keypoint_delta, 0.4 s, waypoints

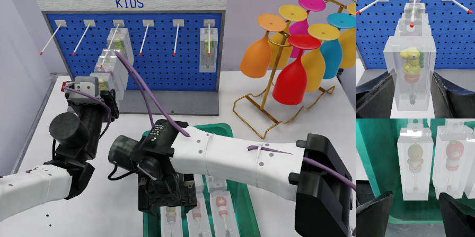R -47 628 268, 0 98 19, 100 -1 7, 63. L -217 504 529, 6 -18 98, 100 0 -6, 48. Camera 751, -3 76 65, 100 4 0

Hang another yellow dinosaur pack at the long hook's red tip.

R499531500495499507503499510 L500500500487500501513500499
